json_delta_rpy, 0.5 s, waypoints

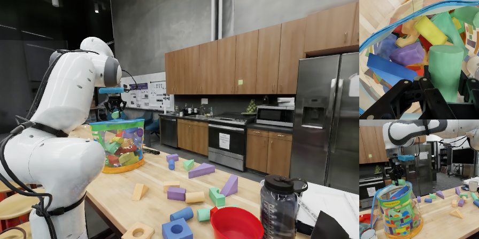R 546 431 324, 0 0 -100, -58 82 0, 37. Camera -178 -470 452, 85 51 -15, 51 -86 -3

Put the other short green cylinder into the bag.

{"arm": {"position": {"x": 0.0, "y": -0.7, "z": -0.6}, "rotation": {"roll": 0.2, "pitch": -0.1, "yaw": 0.1}, "grip": 0.74}}
